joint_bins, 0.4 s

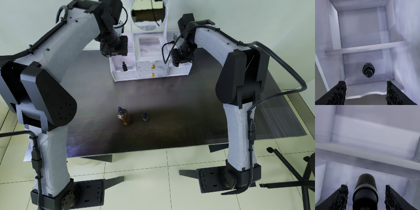R joints 10 142 126 -55 -1 -4, 552 -174 54, 33 9 -94, 24 -97 -1, 41. L joints -20 135 132 -62 -7 -14, 531 108 146, 44 -4 -90, -9 -100 0, 44. Camera 55 1 568, 44 -8 -90, -9 -99 4

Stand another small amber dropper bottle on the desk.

127 127 127 129 127 128 115 129 136 136 125 131 128 119
